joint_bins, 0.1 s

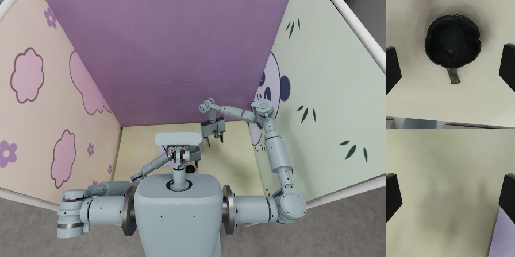R joints 42 92 -24 -55 -65 -90 31, 471 -199 127, -40 -15 -90, -36 93 1, 88. L joints -154 -113 149 -85 -17 116 -84, 324 -28 72, -21 -5 -98, 26 -97 0, 88. Camera -106 -43 1332, 49 -1 -87, -1 -100 0

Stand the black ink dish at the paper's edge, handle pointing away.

128 128 128 128 128 128 128 255 129 129 128 131 129 124 129 255
